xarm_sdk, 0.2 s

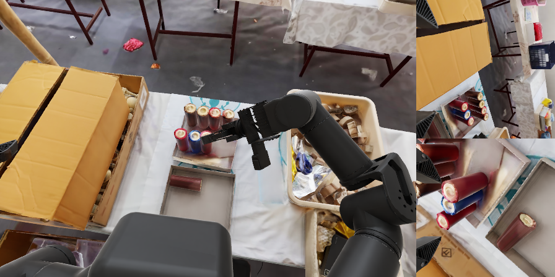R 460 15 195, 10 59 -80, -66 64 39, 78. L 266 435 446, 75 -32 -58, -39 -92 1, 108. Camera 99 -52 923, 44 9 -89, 20 -98 0
right.set_servo_cartesian([460.1, 14.8, 194.8, 154.0, 26.9, -146.7])
right.set_gripper_position(611)
left.set_servo_cartesian([265.7, 434.7, 445.6, 179.2, -54.3, -22.0])
left.set_gripper_position(850)

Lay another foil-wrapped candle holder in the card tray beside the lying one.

right.set_servo_cartesian([475.4, 5.4, 189.3, 148.6, 22.6, -156.4])
right.set_gripper_position(615)
